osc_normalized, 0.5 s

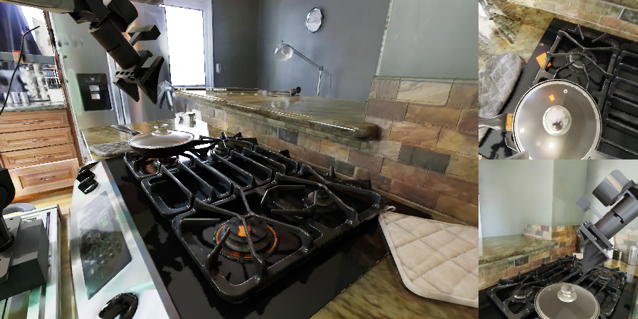R 343 184 222, 61 27 -74, 39 -92 -1, 74. Camera 167 -536 307, 53 77 -36, 82 -57 1

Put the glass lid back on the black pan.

[-0.004, 0.005, -0.009, -0.001, 0.006, 0.007, -0.99]
